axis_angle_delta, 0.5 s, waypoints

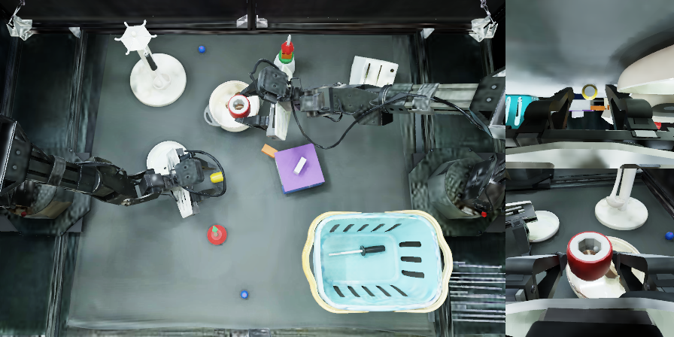R 174 22 103, 11 88 -47, 99 -13 0, 49. L 33 88 15, 23 -79 -57, 96 28 0, 43. Camera -120 0 850, 21 0 -98, 0 -100 0

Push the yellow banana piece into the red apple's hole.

right position: 2.6 1.6 -0.1; rotation: 0.06 0.02 -1.00 2.6; gripper: 0.7
left position: 0.1 0.1 0.0; rotation: 0.67 0.05 0.74 0.5; gripper: 0.0
